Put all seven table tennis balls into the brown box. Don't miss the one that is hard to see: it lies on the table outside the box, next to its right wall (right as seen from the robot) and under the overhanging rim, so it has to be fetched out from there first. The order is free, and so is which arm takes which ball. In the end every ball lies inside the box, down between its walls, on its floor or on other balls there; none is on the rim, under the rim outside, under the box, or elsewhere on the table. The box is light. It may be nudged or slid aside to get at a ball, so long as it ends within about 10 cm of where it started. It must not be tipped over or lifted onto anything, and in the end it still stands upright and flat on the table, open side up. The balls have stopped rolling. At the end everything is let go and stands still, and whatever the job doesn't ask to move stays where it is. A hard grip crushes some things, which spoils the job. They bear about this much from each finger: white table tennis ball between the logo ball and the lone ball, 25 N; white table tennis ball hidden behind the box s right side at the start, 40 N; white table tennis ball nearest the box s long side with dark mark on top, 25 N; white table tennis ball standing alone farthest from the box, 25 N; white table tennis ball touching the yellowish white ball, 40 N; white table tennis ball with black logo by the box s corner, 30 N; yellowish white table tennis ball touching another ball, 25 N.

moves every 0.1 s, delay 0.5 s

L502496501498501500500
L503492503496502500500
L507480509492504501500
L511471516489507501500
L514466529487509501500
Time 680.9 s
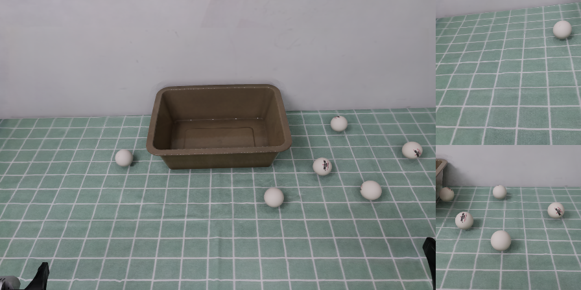C546 R577596299500526597600497500101 L422604296488539591599513508100

L516466539485511500500
L516473552485511499500
L515479560485512499500
L514492567485511498495
L513501571486511498495
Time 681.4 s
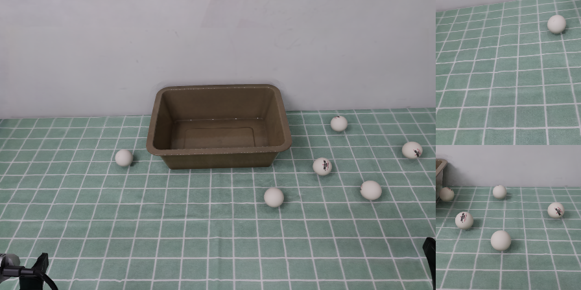C546 R577596299500526597600497500101 L424597300492551586599516500100

L513515572486510498492
L513523571487510498492
L513534566488510497492
L514539563489509497492
L514546557490509497492
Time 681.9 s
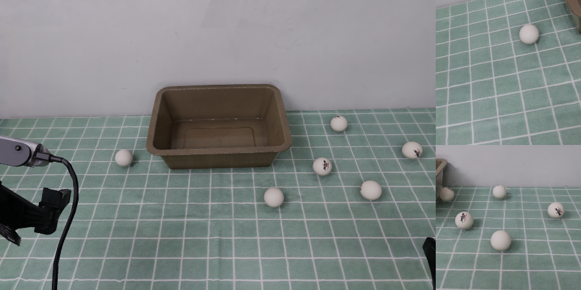C546 R577596299500526597600497500101 L430590325505570571597513481096

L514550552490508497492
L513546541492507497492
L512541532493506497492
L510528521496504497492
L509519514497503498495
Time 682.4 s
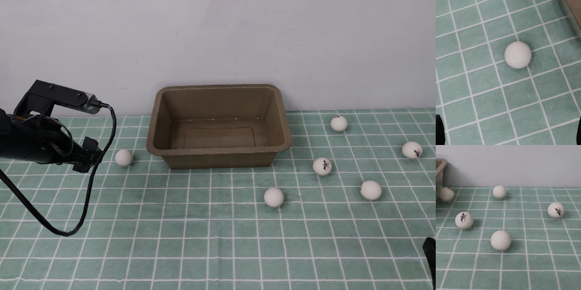C546 R577596299500526597600497500101 L433604351513581557595507468082

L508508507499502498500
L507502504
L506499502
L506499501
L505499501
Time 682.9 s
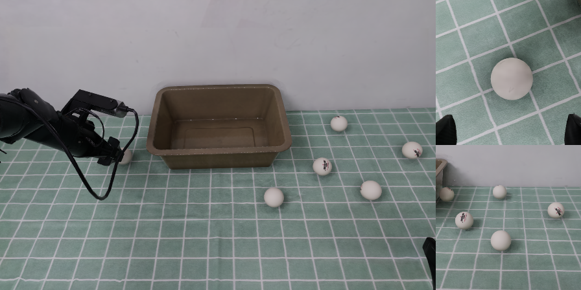C546 R577596299500526597600497500101 L435622365519586547592501461068

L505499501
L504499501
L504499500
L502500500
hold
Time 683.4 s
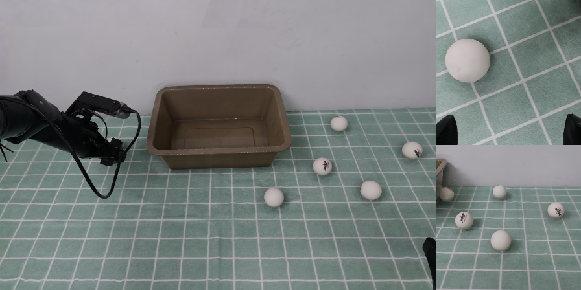C546 R577596299500526597600497500101 L436623366520586546592500461067

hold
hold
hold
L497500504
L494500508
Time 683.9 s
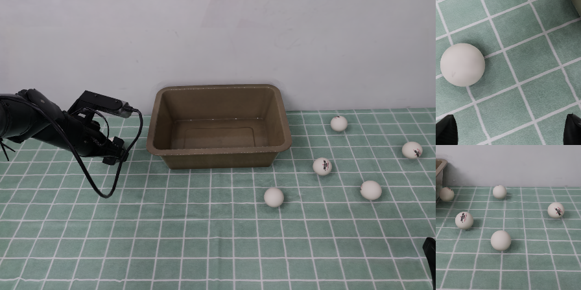C546 R577596299500526597600497500101 L437623367521586546592499460067

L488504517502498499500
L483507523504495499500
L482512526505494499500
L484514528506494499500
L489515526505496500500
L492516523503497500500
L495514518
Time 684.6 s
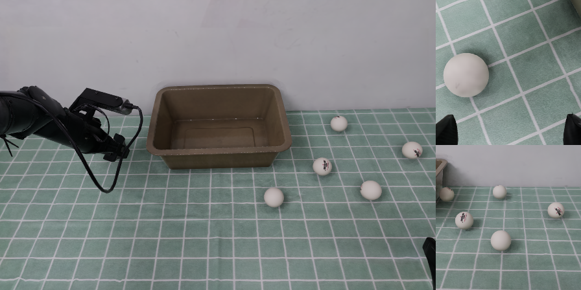C546 R577596299500526597600497500101 L436625371522586547592498460067

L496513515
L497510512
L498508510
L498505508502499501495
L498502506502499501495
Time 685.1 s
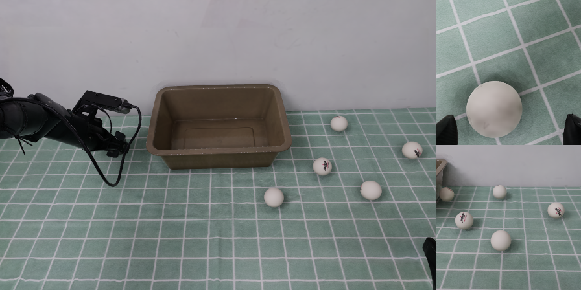C546 R577596299500526597600497500101 L433631379522584551593498464067

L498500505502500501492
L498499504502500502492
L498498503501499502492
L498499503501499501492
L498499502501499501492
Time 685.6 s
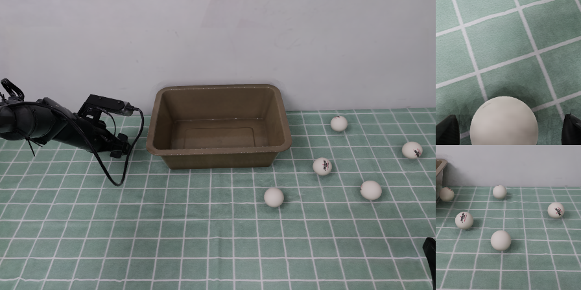C546 R577596299500526597600497500101 L433636383521583551594497465064

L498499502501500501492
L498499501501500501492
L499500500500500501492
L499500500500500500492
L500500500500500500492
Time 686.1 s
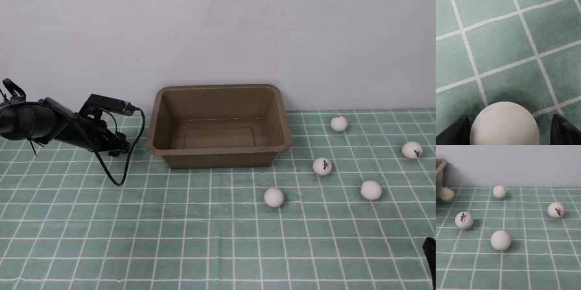C546 R577596299500526597600497500101 L433636383521583551594498465049

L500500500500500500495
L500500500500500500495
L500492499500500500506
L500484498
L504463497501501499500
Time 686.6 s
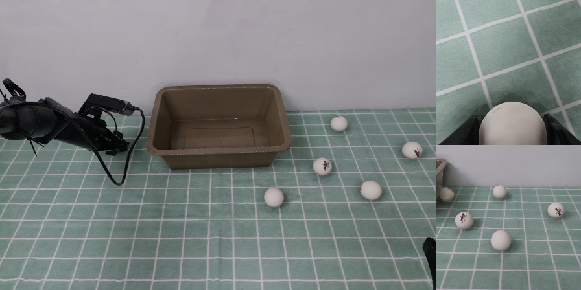C546 R577596299500526597600497500101 L432636384520583552594499465039

L509442495502502499500
L524429496504504497500
L536425497505506497500
L555438499506508496500
L567451500506509495500
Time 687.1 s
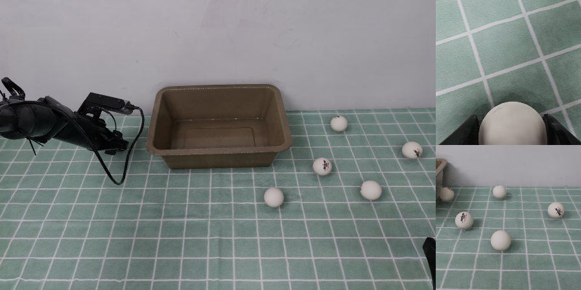C546 R577596299500526597600497500101 L432633384519583552594500465039

L577471503506509494500
L581483505507510494500
L581497509509510494500
L580507513509509493500
L577519515509508494500
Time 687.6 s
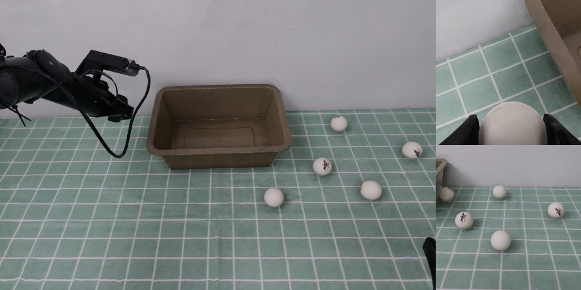C546 R577596299500526597600497500101 L448607385527577557591499458039

L575525516509508494500
L570530518508507494500
L565534519507506495500
L553535518506504496500
L543535516505502497500
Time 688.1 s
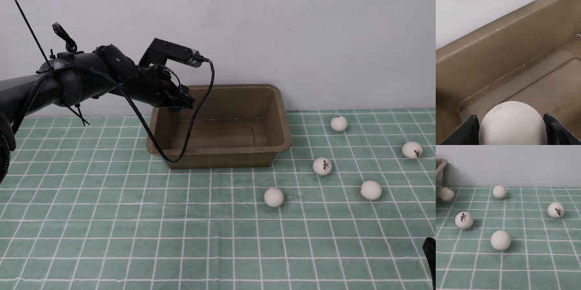C546 R577596299500526597600497500101 L479605387541569560584498445039

L530530514503501498500
L521526513
L512516509
L506509507
L502503504501499499514
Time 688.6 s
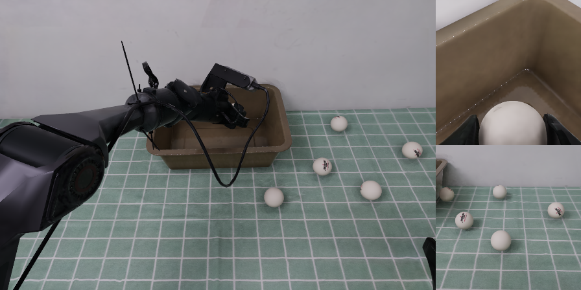C546 R577596299500526597600497500101 L509623394551560561577499436039

L502500503501500499514
L502498502501500499508
L502498501
L501498501
L501498501
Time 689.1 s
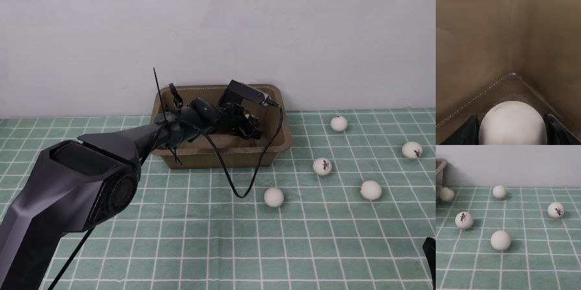C546 R577596299500526597600497500101 L514632397552560561577499436041

L501498501
hold
hold
hold
hold
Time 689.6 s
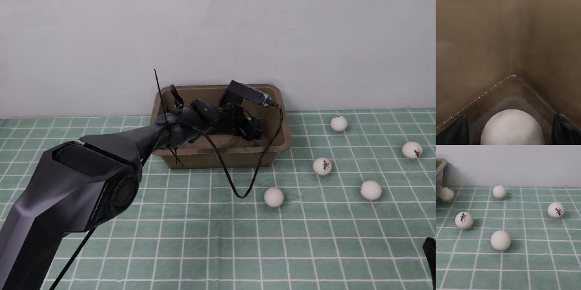C546 R577596299500526597600497500101 L514632398552559562577499436052

R500498501497500500500 L499493499
R499497503495500500500 L498485498
R498492509488499501500 L489467491500498500500
R498489515483499501500 L481451484499497501500
R498489525478498501500 L466444474498493501500
R497492533476498500500 L455444467497490501500
R497501542474498500495 L444455462496487501500
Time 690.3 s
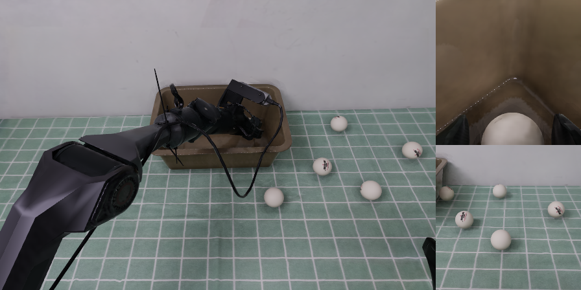C546 R577596300500528596600497500101 L514631398552559562577499436052

R496509547473499500495 L438464461496484501500
R496522551473499499492 L441473464497484502511
R496530554473499498492 L445479466497485502511
R496542553474499498492 L447483467497485502518
R496550551475499498492 L447485466497485502513
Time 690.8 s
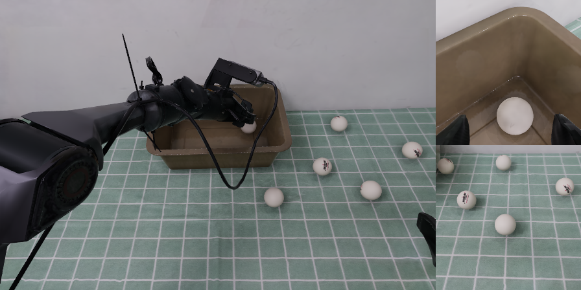C546 R576593309498553585600500503100 L505612388547561564581498442052

R496550540479500498492 L441487462496484502519
R496546532482499498492 L435488458496483502513
R498534520488499498492 L430492453495483502515
R499524512492499498492 L429494451495484502510
R500512505495500499492 L431497452496487503508
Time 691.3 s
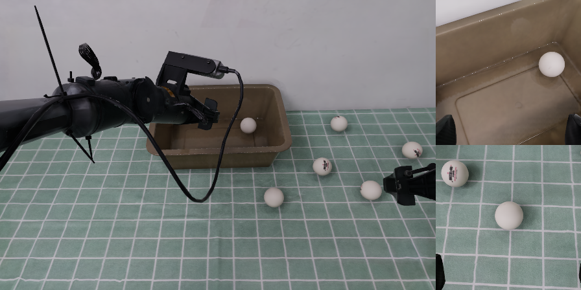C546 R575605331497582557600501504086 L483601373532565569592497460072

R500505503497500499494 L435500453496490502500
L449502462497494502500
L462503469497497501500
L477503479
L486504485
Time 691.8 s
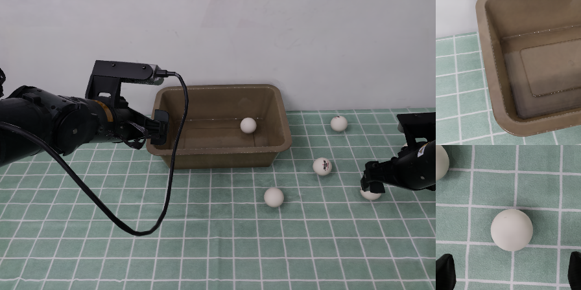C546 R573621341498592539600500505071 L457595356515568571598498481097

L492504491
L495504493
L496504494
L497504495
L497505495
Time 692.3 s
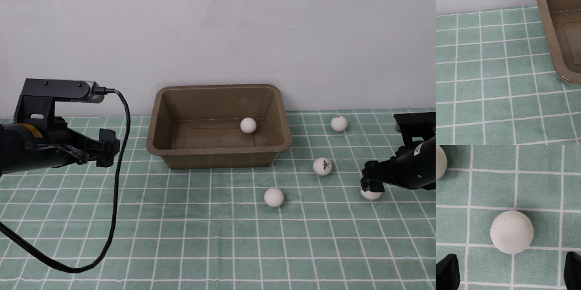C546 R573622342499593537600500505067 L439593344509570571599499488099

L497505495
L497504496
L498502497
hold
hold
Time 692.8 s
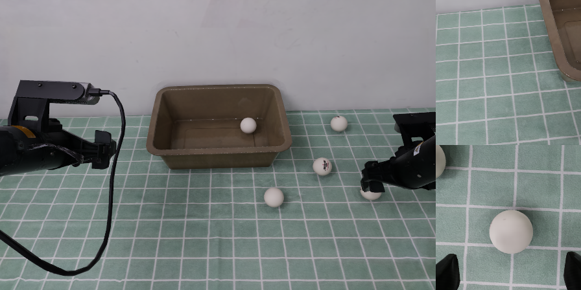C546 R573622342499593537600499505067 L439593343509570571599499488099

hold
hold
R500505502
R500511505
R500519509
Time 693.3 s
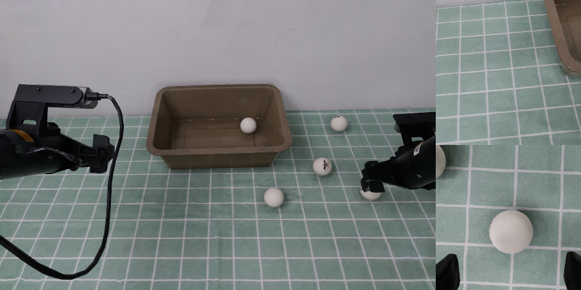C546 R573622342499593537600499505067 L438594342509571570599499489099

R499523514503500501500
R499522516504500501500
R499520515504500501500
R499516512
R499513510
R499508508502500500495
R500504508503500500495
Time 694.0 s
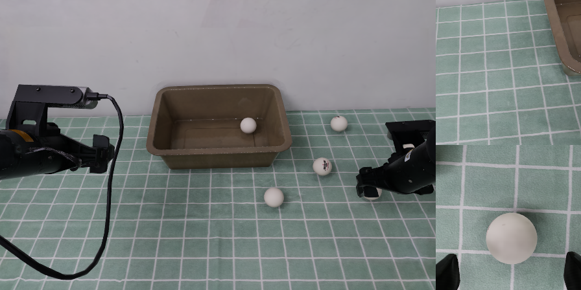C546 R573629344499594535600499505067 L438594342509571570599499489099

R500500507503501501492
R500498506503500501492
R500498505503500500492
R500498504502500500492
R500498504502501501492
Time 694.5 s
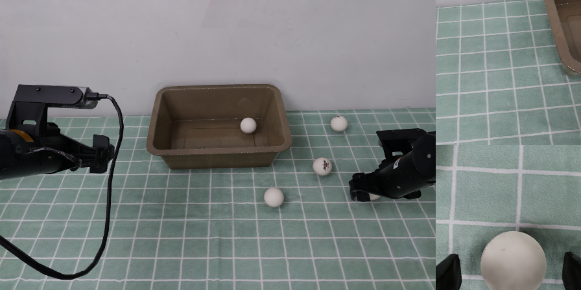C546 R573636346499594535600500505064 L438594342509571570599499489099

R500498503502501500492
R500499502501501500492
R500499501501501500492
R500500500500500500492
R500500500500499500492
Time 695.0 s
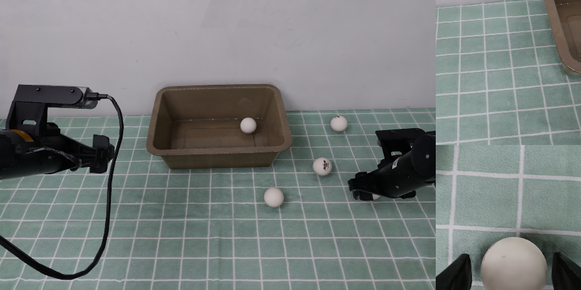C546 R573636347498593536600500506049 L438594342509571570599499489099

R500500500500499500492
R500500500500500500495
R500500500500500500506
hold
R500493499
